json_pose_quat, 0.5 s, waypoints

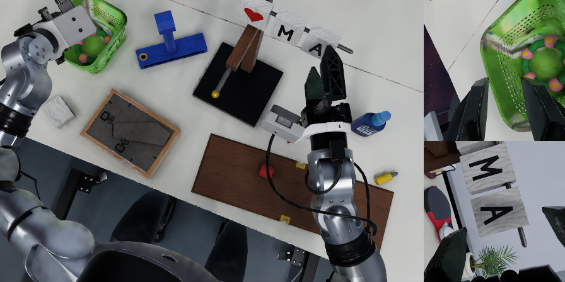R 394 -101 289, 91 42 2, -2 -1 100, 78. L 368 352 130, 68 17 -71, -47 -64 -60, 29. Camera 133 -37 833, 18 7 -98, 37 -93 0
{"right": {"position": [0.394, -0.101, 0.289], "rotation": [0.385, 0.379, 0.589, 0.600], "gripper": 0.078}, "left": {"position": [0.368, 0.352, 0.130], "rotation": [0.228, -0.855, 0.356, -0.302], "gripper": 0.029}}

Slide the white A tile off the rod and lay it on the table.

{"right": {"position": [0.417, -0.092, 0.287], "rotation": [0.388, 0.383, 0.594, 0.592]}, "left": {"gripper": 0.030}}
